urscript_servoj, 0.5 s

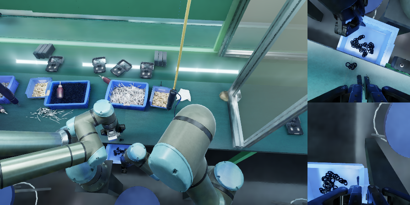R joints 150 -60 139 -188 -82 -29, 83 181 -57, 3 34 -94, -100 0 -3, 7. L joints 33 -125 158 -124 -90 -75, 212 226 43, 0 0 -100, -33 94 0, 6. Camera -140 8 1002, 51 1 -86, 5 -100 1
servoj([2.6139, -1.0556, 2.4301, -3.2784, -1.4325, -0.4982]) # right
rq_move(234) # right
servoj([0.5835, -2.1852, 2.7602, -2.1609, -1.5738, -1.3102]) # left
rq_move(237) # left

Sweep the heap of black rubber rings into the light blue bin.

rq_move(255) # right
servoj([0.7428, -1.8173, 2.6460, -2.4154, -1.5768, -0.8656]) # left
rq_move(236) # left
